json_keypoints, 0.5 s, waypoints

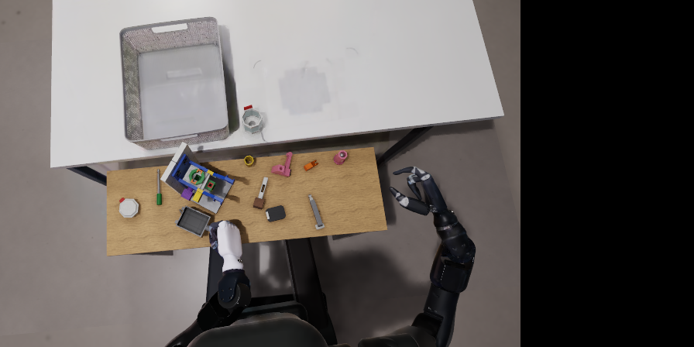R 335 -362 185, 29 91 31, 86 -39 34, 30, tips -55 88 160, -59 138 172, -48 91 112, -66 101 104, -85 106 97. L 311 101 -26, 45 66 -60, 82 -58 -1, 15, tips -5 98 162, -6 142 168, 13 109 112, 26 107 111, 47 108 113. Camera 208 -24 1061, 22 -3 -97, -16 -99 -1
{"right": {"points": [300.5, -470.8, 147.8, 313.7, -352.5, 176.8, 356.3, -371.9, 193.9], "thumb": [-54.7, 88.1, 160.3], "index": [-59.0, 137.8, 172.2], "middle": [-48.0, 90.7, 112.0], "ring": [-65.8, 100.6, 103.9], "little": [-84.5, 105.7, 96.6]}, "left": {"points": [256.8, 22.4, 45.9, 325.3, 91.3, -26.7, 296.7, 111.4, -26.1], "thumb": [-4.5, 98.4, 161.7], "index": [-5.7, 142.5, 168.2], "middle": [12.7, 109.1, 112.4], "ring": [26.4, 106.5, 111.1], "little": [46.8, 108.4, 113.3]}}

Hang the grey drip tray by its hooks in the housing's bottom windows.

{"right": {"points": [300.5, -470.8, 147.7, 312.1, -351.8, 176.2, 357.8, -372.7, 194.5], "thumb": [-54.6, 88.7, 160.1], "index": [-59.0, 137.2, 172.0], "middle": [-48.0, 90.7, 111.9]}, "left": {"points": [313.5, -60.8, 31.7, 379.0, 10.3, -40.2, 363.0, 22.3, -40.0], "index": [-5.7, 142.2, 168.2]}}
